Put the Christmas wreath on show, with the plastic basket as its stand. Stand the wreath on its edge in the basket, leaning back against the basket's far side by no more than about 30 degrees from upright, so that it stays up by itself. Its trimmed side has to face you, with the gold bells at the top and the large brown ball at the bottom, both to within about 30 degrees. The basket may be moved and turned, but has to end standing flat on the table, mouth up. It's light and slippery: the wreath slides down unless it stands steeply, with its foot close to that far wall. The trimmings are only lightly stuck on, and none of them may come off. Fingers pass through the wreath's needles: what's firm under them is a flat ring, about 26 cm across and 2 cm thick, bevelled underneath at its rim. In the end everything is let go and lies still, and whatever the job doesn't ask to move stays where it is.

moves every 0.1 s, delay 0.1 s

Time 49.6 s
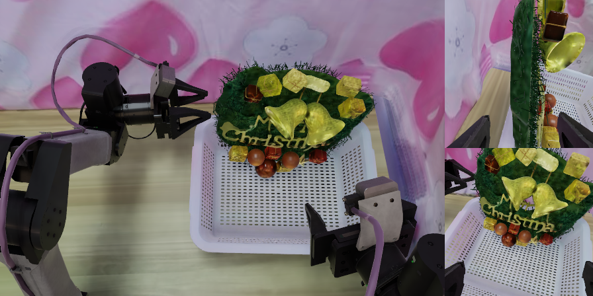C569 R546640282475549584596503527089 L492667333599501513512471405059

L477479487503492500512
L481484489502493500511
L484490491500494500506
L486493492499495500500
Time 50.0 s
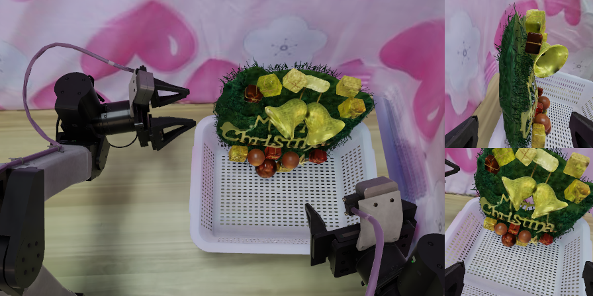C569 R546640282475549584596503527089 L487661329598500518517475405070

L488493494499495500500
L489494494499495500500
L490494495498496500500
L490495495498496500500
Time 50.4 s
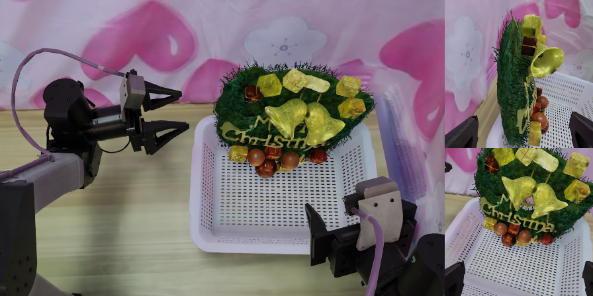C569 R546640282475549584596503527089 L484659327598499521521475405070

L490495495498496501500
L492497495498496501500
L494498497498497500500
L495501498
